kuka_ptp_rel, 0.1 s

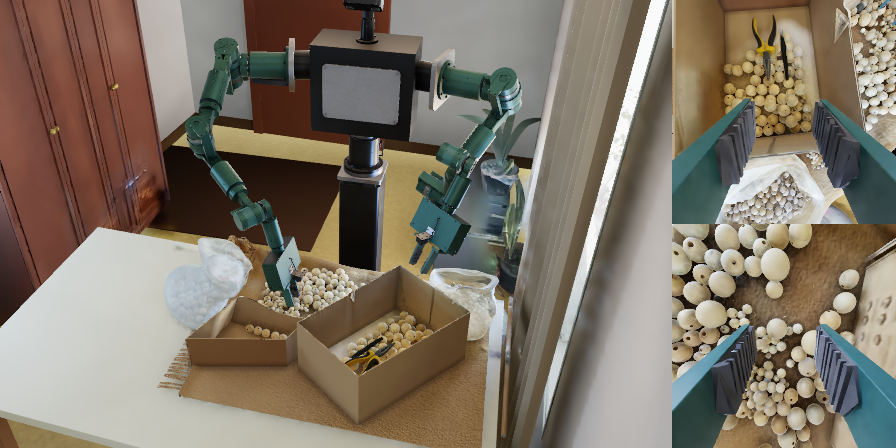R joints -26 82 3 -43 80 57 -40, 483 -94 85, 6 24 -97, 100 -3 5, 40. L joints 42 108 -98 -102 7 123 29, 465 265 263, 34 -32 -88, -68 -73 1, 40. Camera 1853 384 1335, -80 -20 -56, -24 97 0

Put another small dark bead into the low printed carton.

R: PTP_REL {A1 0.13, A2 3.24, A3 -3.68, A4 3.41, A5 3.42, A6 -1.29, A7 -3.94}
R: GRIP(39.8)
L: GRIP(40.2)
